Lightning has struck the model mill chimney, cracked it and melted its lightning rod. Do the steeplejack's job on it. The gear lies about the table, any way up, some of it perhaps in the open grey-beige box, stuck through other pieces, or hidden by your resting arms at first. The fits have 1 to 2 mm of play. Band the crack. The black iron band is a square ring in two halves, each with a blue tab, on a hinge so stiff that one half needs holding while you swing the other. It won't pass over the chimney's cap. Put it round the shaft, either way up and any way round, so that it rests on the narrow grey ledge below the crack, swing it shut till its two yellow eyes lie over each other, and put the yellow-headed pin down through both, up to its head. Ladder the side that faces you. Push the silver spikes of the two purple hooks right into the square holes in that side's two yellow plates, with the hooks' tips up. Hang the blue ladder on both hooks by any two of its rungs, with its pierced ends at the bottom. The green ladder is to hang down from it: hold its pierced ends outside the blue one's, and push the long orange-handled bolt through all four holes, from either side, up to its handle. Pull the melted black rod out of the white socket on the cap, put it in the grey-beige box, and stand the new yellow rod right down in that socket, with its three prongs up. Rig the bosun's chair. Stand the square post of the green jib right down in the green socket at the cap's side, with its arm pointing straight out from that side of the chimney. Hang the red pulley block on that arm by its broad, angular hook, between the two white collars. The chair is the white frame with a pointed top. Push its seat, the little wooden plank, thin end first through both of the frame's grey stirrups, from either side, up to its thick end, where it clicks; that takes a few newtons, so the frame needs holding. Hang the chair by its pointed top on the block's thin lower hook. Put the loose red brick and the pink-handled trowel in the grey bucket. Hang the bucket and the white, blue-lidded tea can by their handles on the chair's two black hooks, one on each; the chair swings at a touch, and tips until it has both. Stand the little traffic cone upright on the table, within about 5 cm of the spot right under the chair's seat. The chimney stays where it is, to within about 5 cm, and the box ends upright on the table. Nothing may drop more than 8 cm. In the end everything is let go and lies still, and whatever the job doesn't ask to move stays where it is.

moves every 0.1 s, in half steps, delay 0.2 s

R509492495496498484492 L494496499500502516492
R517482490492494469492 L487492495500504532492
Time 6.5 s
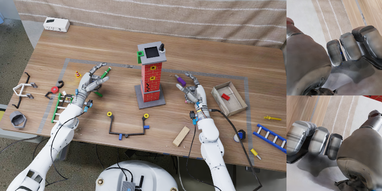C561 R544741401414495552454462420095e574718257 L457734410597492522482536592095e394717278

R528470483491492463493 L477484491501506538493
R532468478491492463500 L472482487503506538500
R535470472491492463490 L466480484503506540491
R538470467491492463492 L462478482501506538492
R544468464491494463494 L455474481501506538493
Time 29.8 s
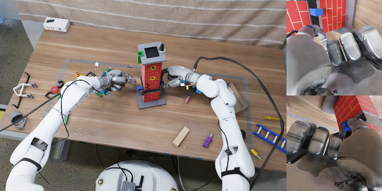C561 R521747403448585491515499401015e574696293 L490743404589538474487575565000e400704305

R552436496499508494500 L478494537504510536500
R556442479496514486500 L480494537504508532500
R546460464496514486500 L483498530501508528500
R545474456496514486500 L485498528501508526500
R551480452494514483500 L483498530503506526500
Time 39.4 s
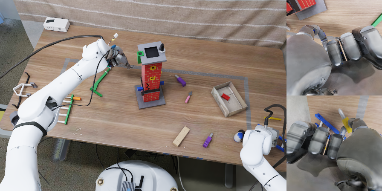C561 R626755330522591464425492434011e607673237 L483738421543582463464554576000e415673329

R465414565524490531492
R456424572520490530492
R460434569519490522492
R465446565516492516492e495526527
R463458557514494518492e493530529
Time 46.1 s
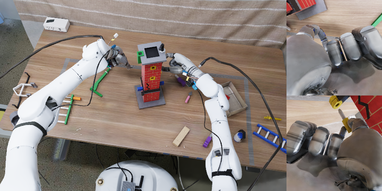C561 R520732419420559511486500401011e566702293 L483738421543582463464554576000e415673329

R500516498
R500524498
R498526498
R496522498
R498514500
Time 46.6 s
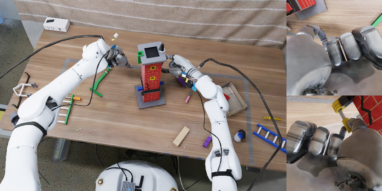C561 R520735419421560511487501401011e565702293 L483738421543582463464554576000e415673329

R498514500
R498514500
R498516498
R498516498
R498516500
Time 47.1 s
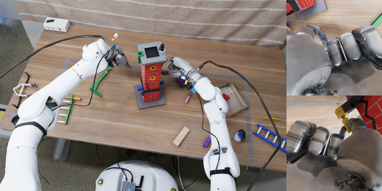C561 R520739419421560511487501401011e564701295 L483738421543582463464554576000e415673329

R498510500
R498504500
R498504498
R498504498
R498504498
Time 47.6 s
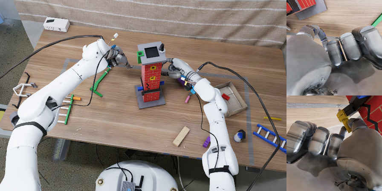C561 R520741419421560511487501401011e563700296 L483738421543582463464554576000e415673329

R498504498
R498504498
R500504498
R500504498
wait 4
R500502498498500500519
R500502500498500500519
R500500500500500500508
R500494502
R500492504
R500494502
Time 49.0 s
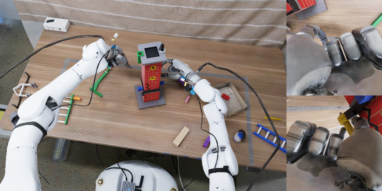C561 R520742419421560510487500401024e563700296 L483738421543582463464554576000e415673329

R525478507
R550462510
R562460511507494489500
R557466505512488478500
R549480490513484470500e522456519
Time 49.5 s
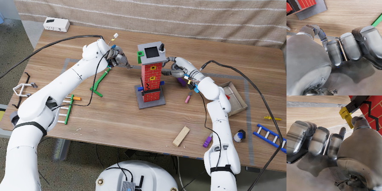C561 R526737419422562509489502401024e566697297 L483738421543582463464554576000e415673329

R544490479514484468500
R543504459514482466500e550506466
R542510445514482466500
R525514459508488479500
R523520455506490483500
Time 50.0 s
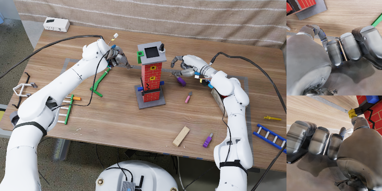C561 R536735414439578508505514401024e572690299 L483738421543582463464554576000e415673329

R525520443508486479500
R530518444508488479500
R529520442508490479500
R527520436510488479500
R532524432510486479500
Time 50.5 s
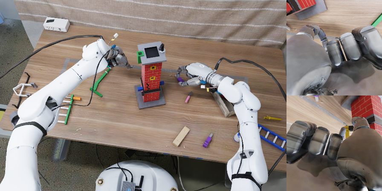C561 R543738400455589509519519404024e583693286 L483738421543582463464554576000e415673329

R530526432508488479505
R530524432508488479505
R528524430508488479500
R520518449507492487500
R518518449507492487500
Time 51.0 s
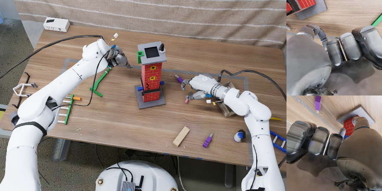C561 R551744384471595512534522408028e592694273 L483738421543582463464554576000e415673329

R523522439506490483500
R528524430508488479500
R520520447504492485500
R518518446504492485500
R521522439508490481500
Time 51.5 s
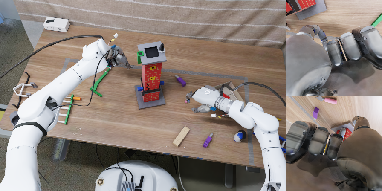C561 R556748372482597516543522413028e598691261 L483738421543582463464554576000e415673329

R526526430508488479500
R516520448503492488500
R516520448504492485500
R521524441508488481500
R522528429508488479500
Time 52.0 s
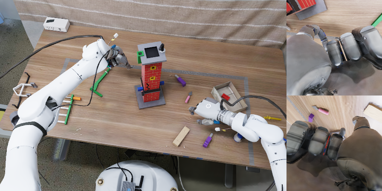C561 R561752359496597522554521418028e603686248 L483738421543582463464554576000e415673329

R521530427507488477500e504488433
R521532425507484475500e496504432
R513524438506488481500
R510516450508490483500
R509516457508490483500e490516451
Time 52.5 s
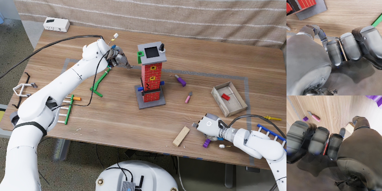C561 R567758345512595530566515427028e605682236 L483738421543582463464554576000e415673329

R507516459506490485500e487522455
R503510471505494489500
R502506480505494489500
R504506481507492487500
R502506484507492487500
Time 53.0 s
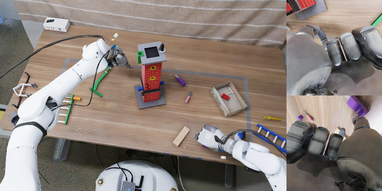C561 R570762336523590537574509433028e603684226 L483738421543582463464554576000e415673329

R500506484505494489500
R500506486505494489500
R501504490503496494500
R499502492503494494500
R501504494507492487500
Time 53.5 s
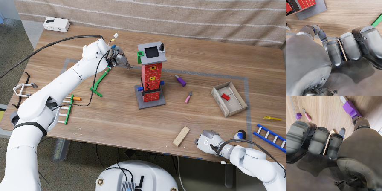C561 R571764332530585543579503438028e602683221 L483738421543582463464554576000e415673329

R500502496505494491500
R493500495
hold
hold
hold
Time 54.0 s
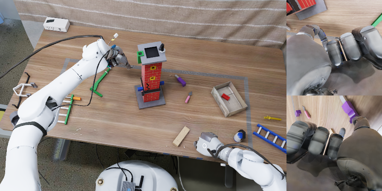C561 R571764331533582547581500442028e602683220 L483738421543582463464554576000e415673329

hold
R505516505
R507530509
R507534509
R505526509
R503514506
R502512504
